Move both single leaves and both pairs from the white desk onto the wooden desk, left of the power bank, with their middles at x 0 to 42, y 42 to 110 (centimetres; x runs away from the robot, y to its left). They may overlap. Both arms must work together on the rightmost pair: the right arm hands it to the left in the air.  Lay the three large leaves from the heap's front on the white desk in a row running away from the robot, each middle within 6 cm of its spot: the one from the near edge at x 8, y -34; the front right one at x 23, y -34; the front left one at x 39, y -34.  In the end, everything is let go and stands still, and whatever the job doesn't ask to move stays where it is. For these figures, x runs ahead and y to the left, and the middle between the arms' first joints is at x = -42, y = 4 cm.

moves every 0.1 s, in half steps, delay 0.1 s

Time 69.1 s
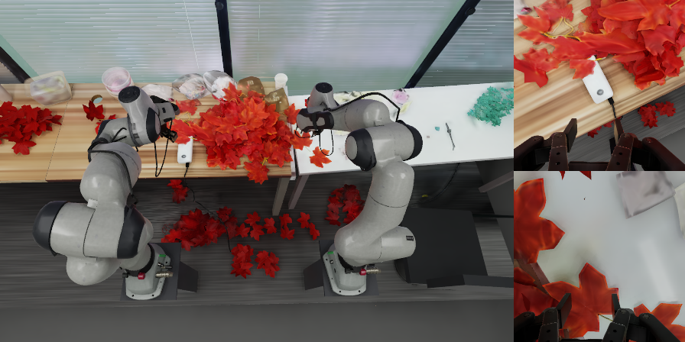C565 R573817450500600499592500461054e598680357 L414765412507599515591500458051e416657289

R508540540500498500500
R504540544
R503538543
R501532536
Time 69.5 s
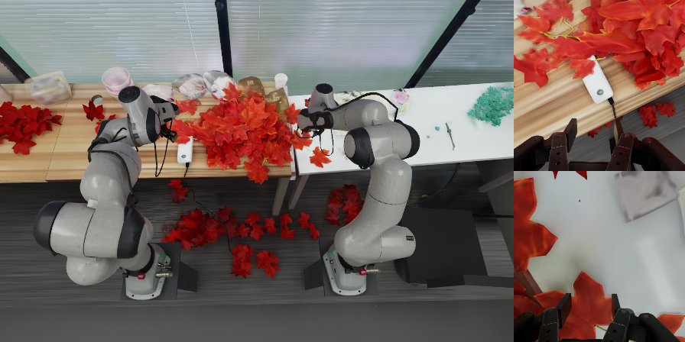C565 R575822451500600498592499461054e599683360 L414765412507599515591500458051e416657289

R499528529
R498524527
R499522523
R499516523
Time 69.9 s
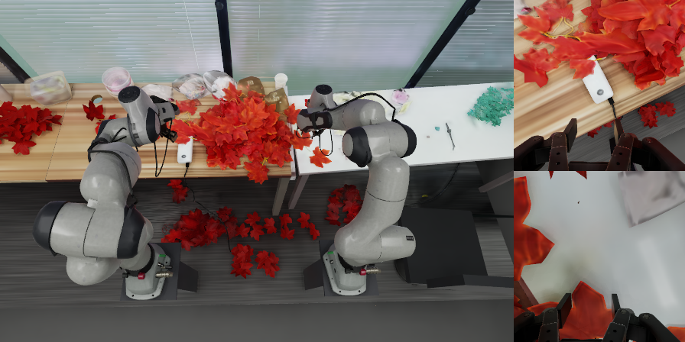C565 R575826453500600498592499461054e599686362 L414765412507599515591500458051e416657289

R499512521
R499506521
R499504521
R497504520
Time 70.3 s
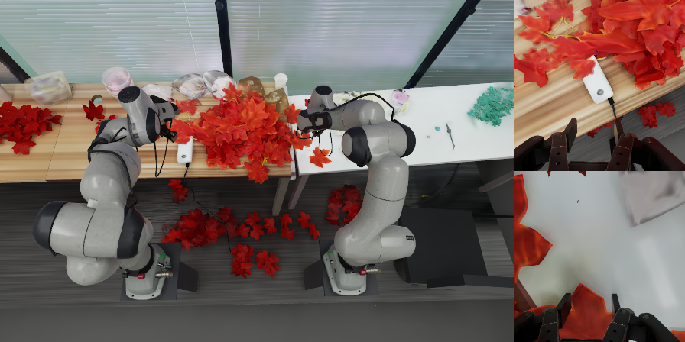C565 R575827453500600498592499461054e598687363 L414765412507599515591500458051e416657289

R497504520
R498506518503500499468
R500506513503500499468
R501506509501500498469
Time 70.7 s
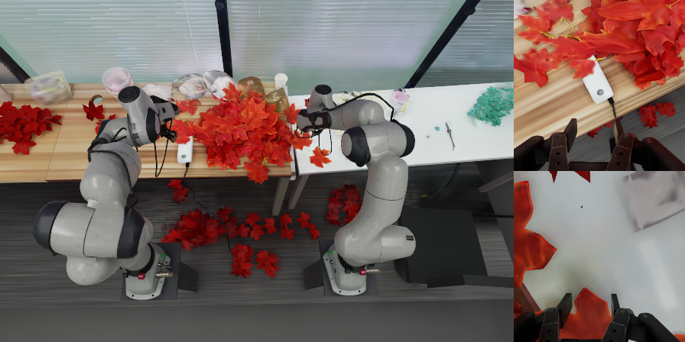C565 R574826455499600499592500461047e598688363 L414765412507599515591500458051e416657289

R502508501501500498482
R503506499501500498482
R503506499501500498482
R503506499
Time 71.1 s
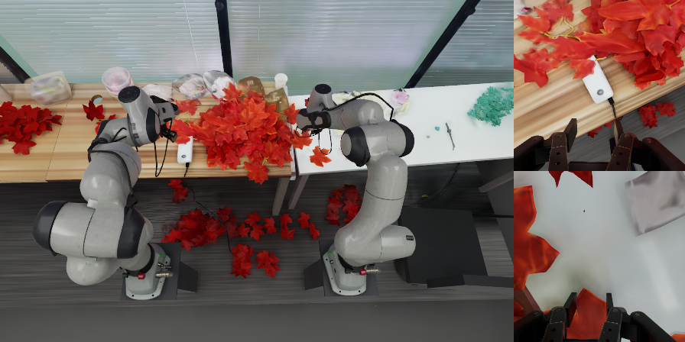C565 R574826456500600499592500461040e598688363 L414765412507599515591500458051e416657289

R503506499
R503506499
R503506499
R518500496
R534494492
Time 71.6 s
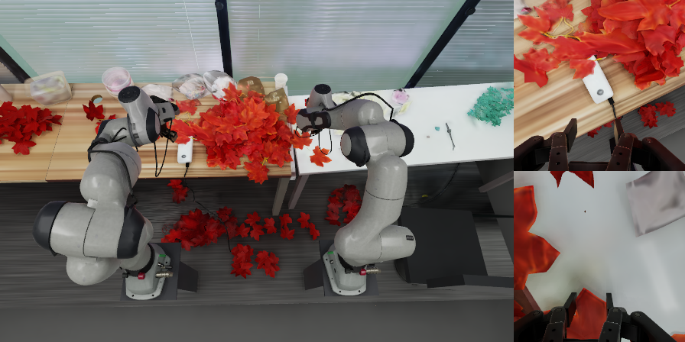C565 R574826456500600500593500462040e598688363 L414765412507599515591500458051e416657289

R544472489
R549450485
R546434482
R535418476
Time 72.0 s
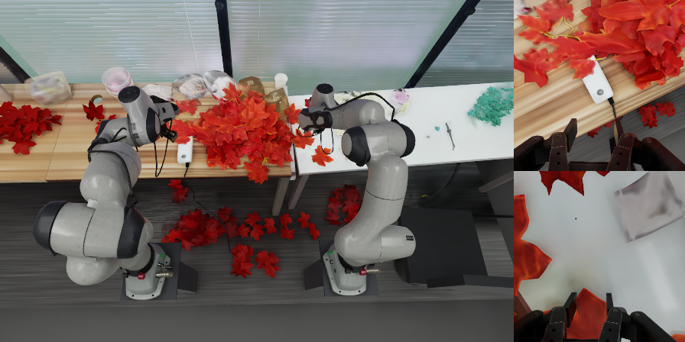C565 R578826457501600500592499461040e599688363 L414765412507599515591500458051e416657289

R520426471
R508440465495496503490
R502456463495496503490
R501468465495498503490
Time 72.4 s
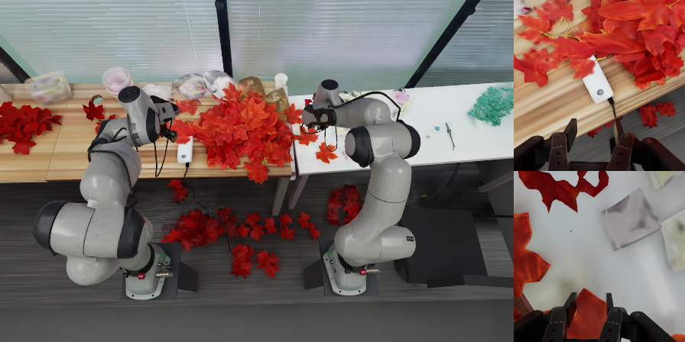C565 R582820458501600502592499461040e600684361 L414765412507599515591500458051e416657289

R501472465495498503490
R500472468495498503490
R501470473
R500474481
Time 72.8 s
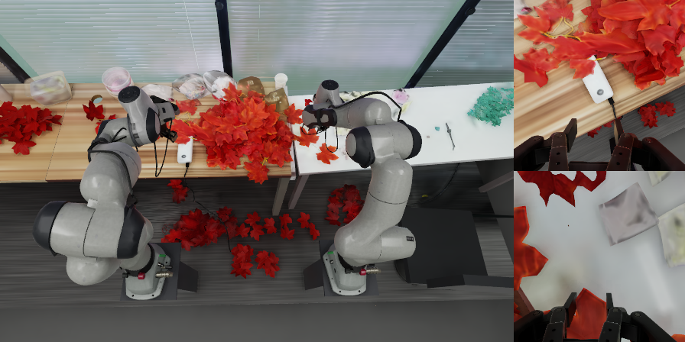C565 R582819456502600500592499461040e600683360 L414765412507599515591500458051e416657289

R497482489
R497492495
R496502501
R497508503
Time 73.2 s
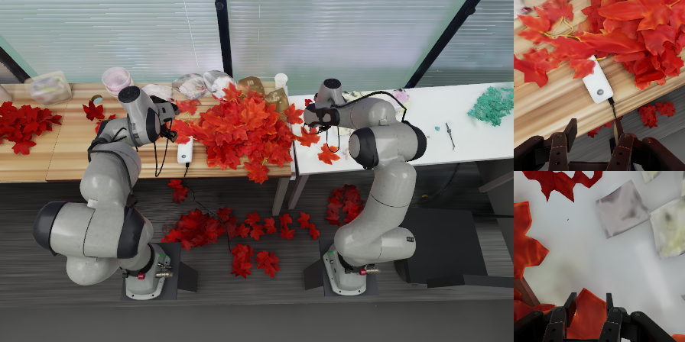C565 R582815453501600500592499462040e601680357 L414765412507599515591500458051e416657289

R496508505
R497508508
R497506508
R497506508
R497506508
R497506508
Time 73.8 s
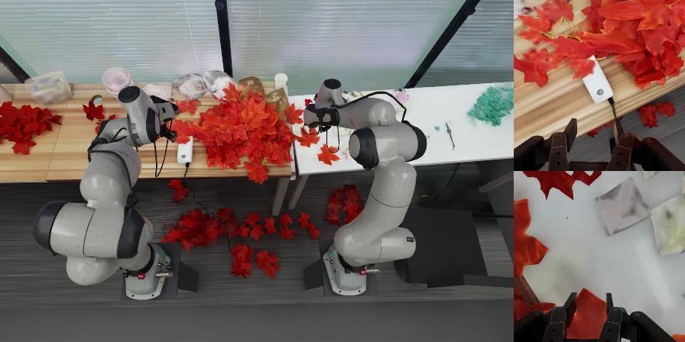C565 R582815453500600499592499462040e601680357 L414765412507599515591500458051e416657289

R499504510
R499502510
R499500510
R499500508
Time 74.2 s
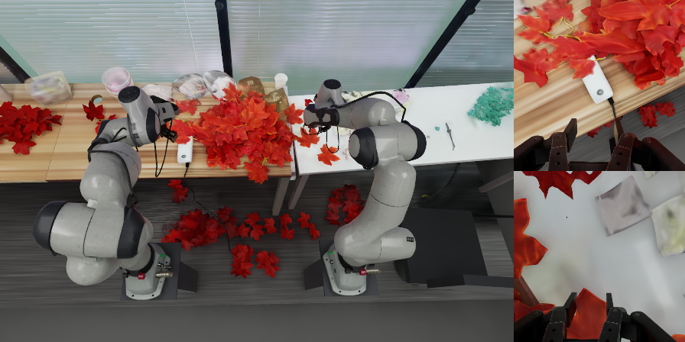C565 R582816453500600499592499462040e601680357 L414765412507599515591500458051e416657289

R498500506
hold
hold
hold
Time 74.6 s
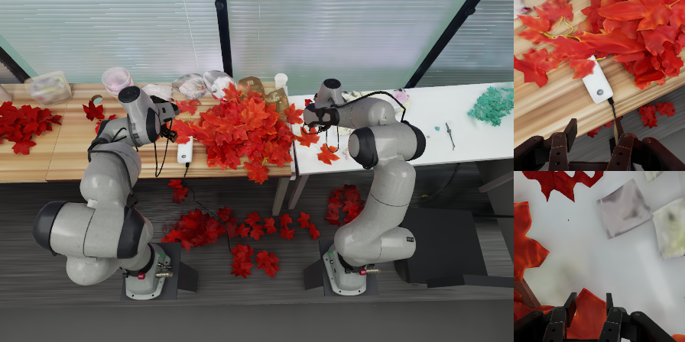C565 R582816454500600499592500461040e601681358 L414765412507599515591500458051e416657289

hold
R493482496500506500490 L507502498
R487464494500512500490 L513502498
R479436487500520500490 L522502497
R473412479499528497490 L528504497
R474400470497532497490 L528504497
R468396462497536497490 L535506495
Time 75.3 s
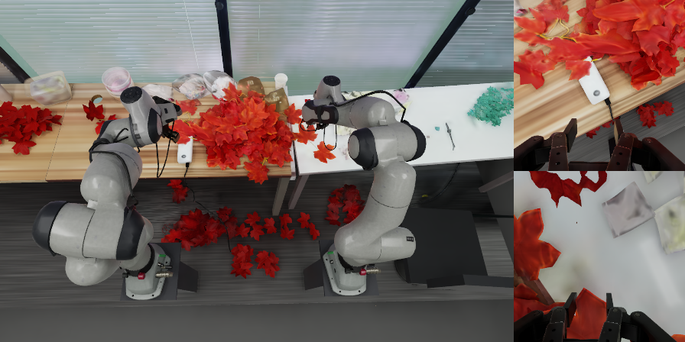C565 R578810455499600501589502455040e600678356 L417765411508599515590499456051e416657289

R468398458497540497490 L544506496
R473414455497538497490 L544506496502494501500
R468426451495542496490 L554508495502494501500
R461434447496548494490 L561508495503494503500
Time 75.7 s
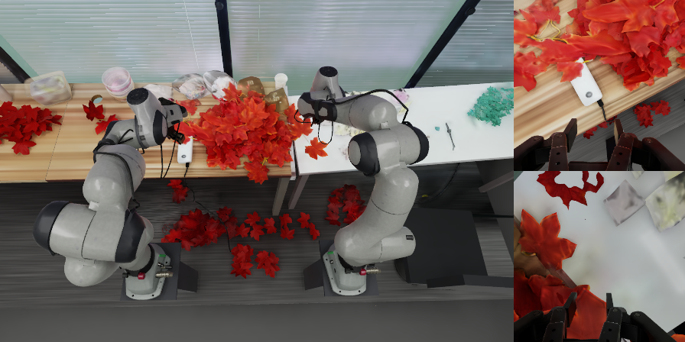C565 R571796454498600501581502441040e597673350 L423766410509599514589498455051e416657288

R452444446496554494490 L569508495503494503500
R446452446496556494490 L575506495505494504500
R444462448497556497490 L577506498506494502500
R447470451497558497490 L578504501506492502500
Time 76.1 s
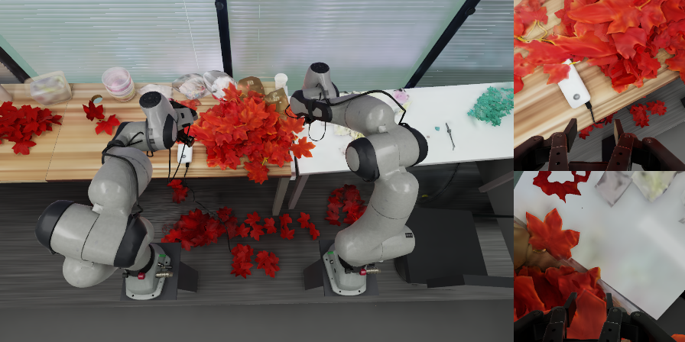C565 R560789450498600501564502424040e594670345 L433768407509599513589498455051e417657287

R448476453497558495490 L577502502504492501500
R448478453496558494490 L579502503504494501500
R447478455496558494490 L583500504504494499500
R447476457497558495490 L584502507504494499500
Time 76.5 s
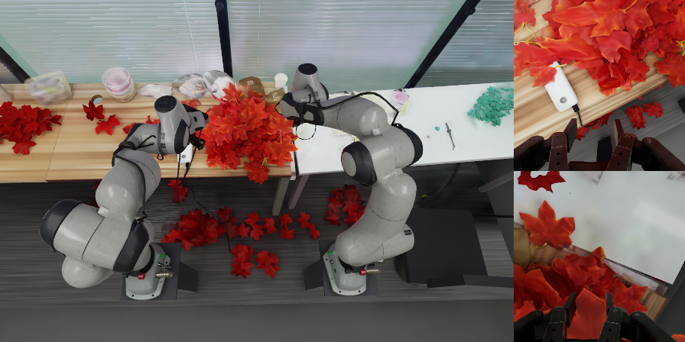C565 R548787446498600500542501409040e590669343 L443769405508599514590499456051e419658286

R446472461497558497490 L587504506504494499500
R446472465497556497490 L587504506
R445470469497556497490 L588506508
R444472471497558495490 L585506509
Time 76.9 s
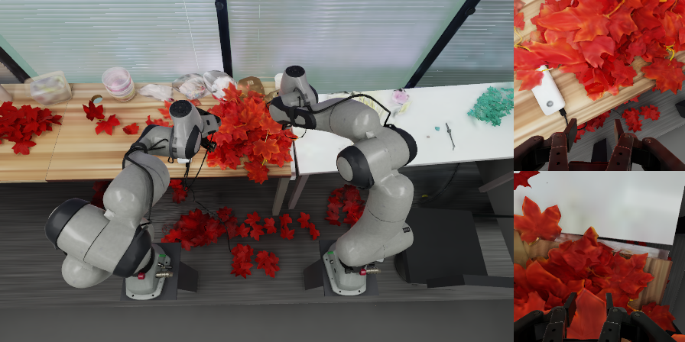C565 R537785442498600500517501401040e586669341 L455770402507599515590501457051e421659285

R442474470497558495490 L582506514
R444476473497556495490 L575504516
R465482480497542495490 L556500521
R473486485497538495490 L547498522
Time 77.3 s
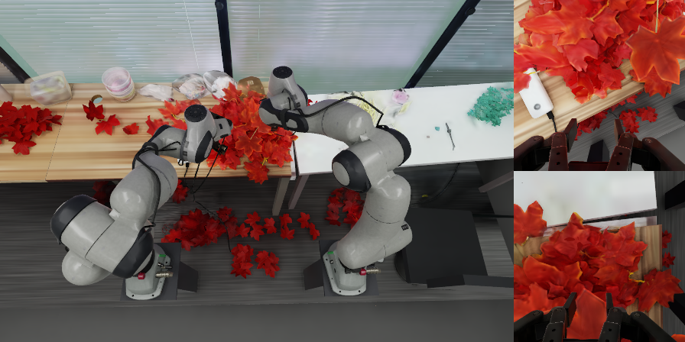C565 R526782438498600501492501400040e582669340 L464771400505599516590502457051e422659286

R480490489497536495490 L539498523
R482492492497534495490 L537498523
R482494492496530494490 L535496520
R489496494496522494490 L531496521
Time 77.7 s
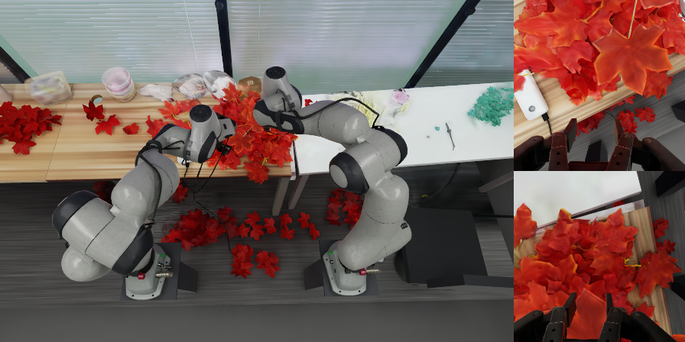C565 R520780436498600501477500403040e580669339 L468772400506599516590502457051e422659288

R493496496497520495490 L529494520
R495496496497520495490 L527494521
R495496496497520495490 L527494521
R494494494497520495490 L527494521
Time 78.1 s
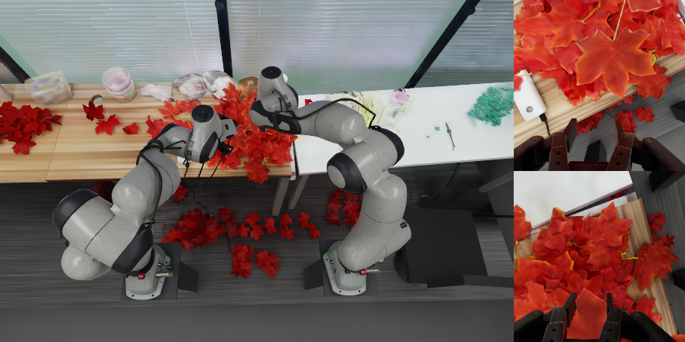C565 R517780435498600500471500404040e579670340 L469772400506599515590502457051e422659289

R494494494497520495490 L529494520
R496494494497518495490 L527492521
R501496496497516495490 L525492521
R507498498497512495490 L522492522
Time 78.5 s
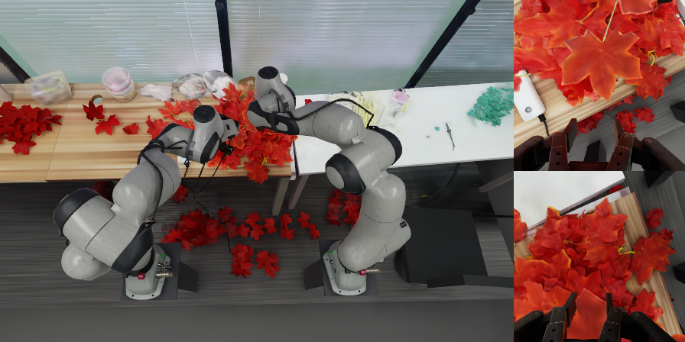C565 R515780435498600500465500406040e578670340 L470772400506599515590502457051e422659289

R511498499497510495490 L520492521
R513498500497510495490 L520492521
R511498497497510495490 L521492520
R511496497497508495490 L520494517
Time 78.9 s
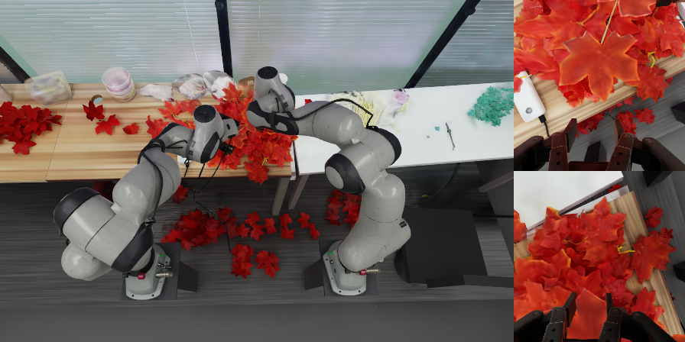C565 R514780435498600500464500407040e578670340 L470772401505598516590502457051e421659290

R507496498499506497490 L515498511
R504498499 L509500505
hold
hold
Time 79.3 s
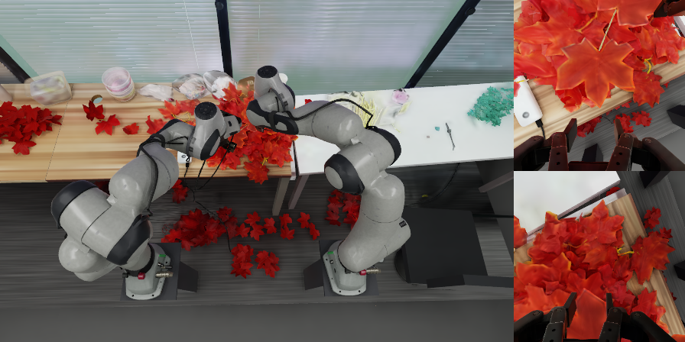C565 R515779435500600500461499408040e577670340 L473771403508598516591500458051e419658294

L497502497
L496500499
L496500499
L494500498
L494500500
L494500500
L494500500
L494500500
L497512509
L502526520501500504500
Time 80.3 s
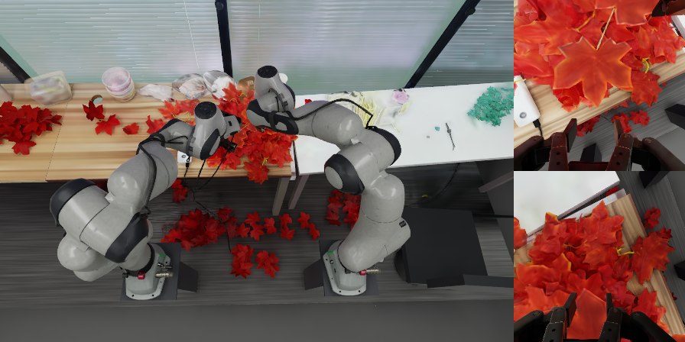C565 R516779435500600499461499408040e577670340 L473771403508598516591499458051e419658295

L508540528498498506500
L515542530
L523530531493500496500
L523508527496500492500
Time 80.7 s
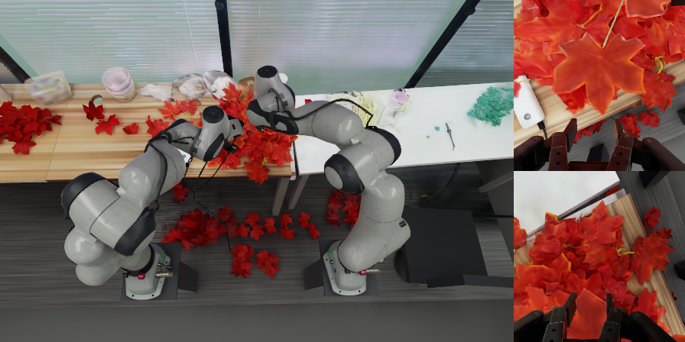C565 R516779435500600499461499408040e577670340 L472779406501599517591506459051e423659300

L523498525496500492500
L525496521498502493500
L527500521498502493500
L522502522
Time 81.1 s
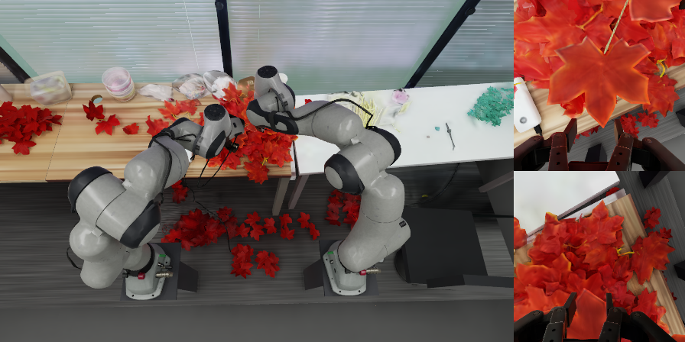C565 R516779435500600499461499408040e577670340 L473781408502599515592504460051e424660304

L520502528
L519500532
L521500532
L518496527
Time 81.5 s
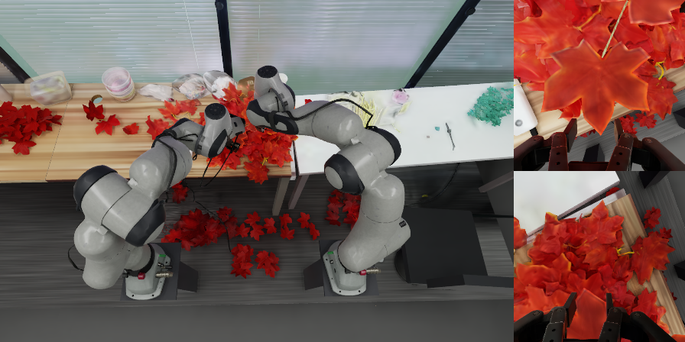C565 R516779435500600499461499408040e577670340 L475783409503599514592503460051e427661305

L518494523
L517490518
L518488515
L516488514499504496500
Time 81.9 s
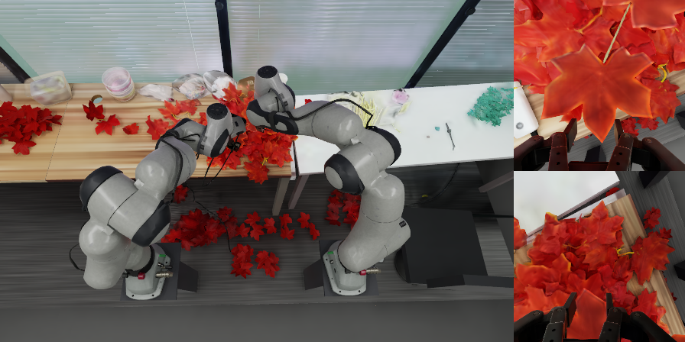C565 R516779435500600499461499408040e577670340 L475784411502599515592504460051e429663305

L516488514499504496500
L513490511499504497470
L508494507498502499470
L503498503498502499472
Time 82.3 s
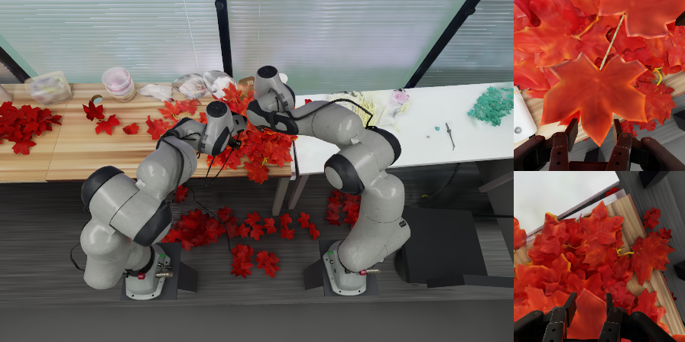C565 R516779435500600499461499408040e577670340 L477783412504599515591502459043e430663305

L500500500500500500485
L500500500500500500485
L500500500500500500485
hold
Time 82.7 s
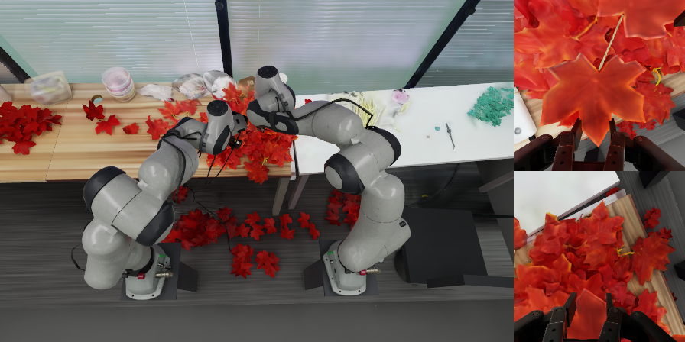C565 R516779435500600500461499408040e577670340 L477783412504599515591502459037e431664305

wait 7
R499498497500500500516
R499498497500500500516
R501498498500500500516
R502498501500500500508
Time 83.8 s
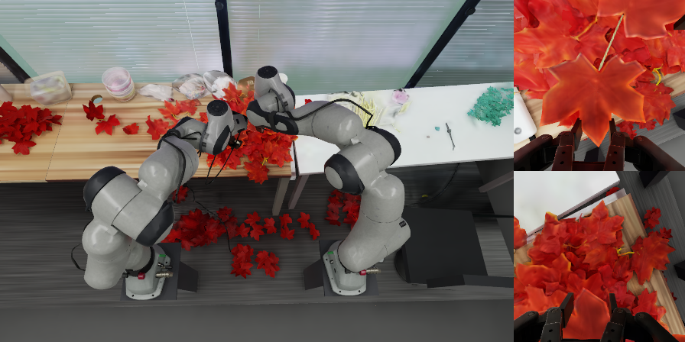C565 R515779434500600500461499408052e577670339 L477783412504599515591502459037e431664305

R506500502
R507502504
R507502504
R507502504
R507502504
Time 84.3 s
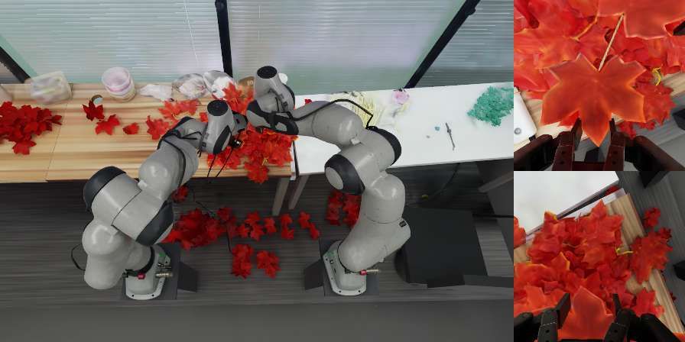C565 R515779434499600500461499408056e577670339 L477782413504599515591502459037e431664305

R503502503
hold
R512492502 L480500491
R525482502 L461500485
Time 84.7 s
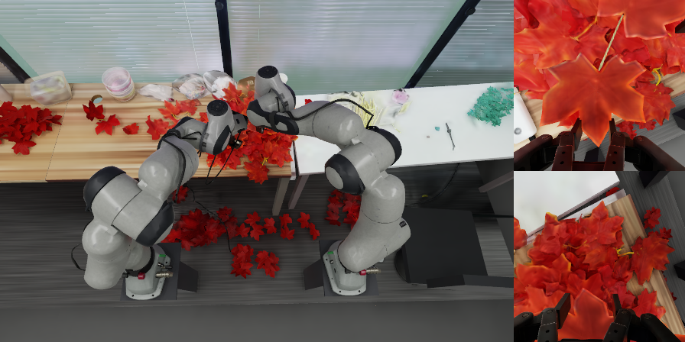C565 R516779435500600500461499408056e578670339 L477782413504599515591502459037e431663305

R537484497500488500532 L432500482500484500490
R545486492502476501532 L415498478500472500490
R540500486502464501531 L411498477501460498490
R531510483503460503517 L417500477501452496490
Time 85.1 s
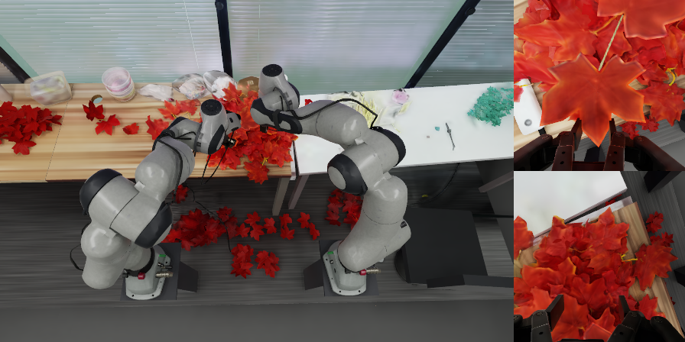C565 R521778435500600500468500405078e580669338 L468782413501599515594504467037e430663303

R523518482503456503500 L423506477499450496490
R517522480503456503500 L423510477499448496490
R515522482503456503500 L422512480499448496490
R515520482503456503500 L420514480501446498490
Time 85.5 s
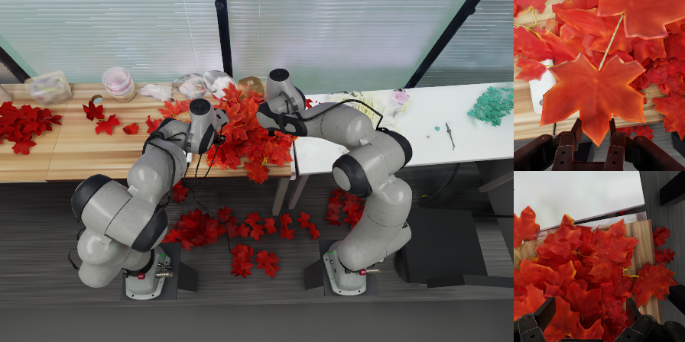C565 R525781434499600502489502401088e582667336 L456780413498599516600503491037e428661300

R514520484503454505500 L418514481501444498490
R516518484503454505500 L418514481500444500490
R514518484504454506500 L413514482501442503490
R514518484504456506500 L410514481501442504490
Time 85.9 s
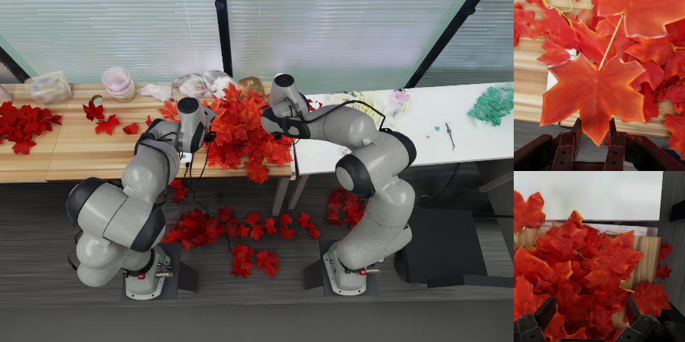C565 R529785432498600503513503401088e584666335 L446780414497599516599500517037e427661299

R513518481504456506500 L408514478498442506490
R513516481503456505500 L406514477498442506490
R512516483503456505500 L404516479498442506490
R512516483503456505500 L399520479498442506490
